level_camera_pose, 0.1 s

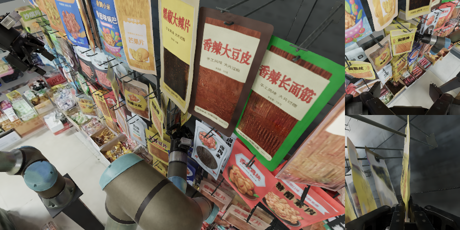R 44 693 600, 9 -9 99, 94 33 -6, 7. L -429 396 593, 59 80 6, 10 0 -100, 88. Camera 1816, 0 73 68, 100 -1 0
R511673400509491599594533494007 L393599398559580506510500400088

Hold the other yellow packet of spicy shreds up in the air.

R511673400509491599594533494000
